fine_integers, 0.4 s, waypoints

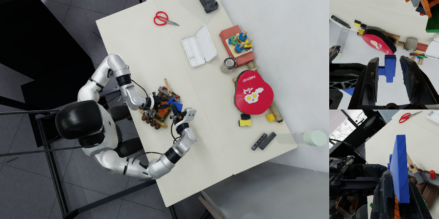R 348 -11 204, 2 97 -25, 81 -17 -57, 4. L 328 14 179, 79 -18 -58, 4 97 -26, 28. Camera 240 -160 1040, 7 17 -98, 93 -37 0
34817,-1144,20435,-16866,-8340,-6754,450,32768,1440,17945,-1031,22023,-3056,2764

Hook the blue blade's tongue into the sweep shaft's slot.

34816,-1168,20435,-16865,-8340,-6737,0,33043,1364,17684,-1033,22013,-3019,8
